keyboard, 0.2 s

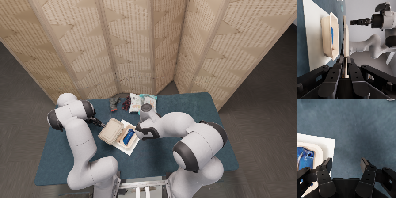R -1 1107 462, 1 100 -3, 94 -2 -34, 57. L -344 1110 503, 90 12 -42, 11 -99 -5, 7. Camera 1223, 1 82 57, 100 -1 0

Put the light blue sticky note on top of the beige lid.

R> d25 f2 w1 q2 L> d13 s1 x7
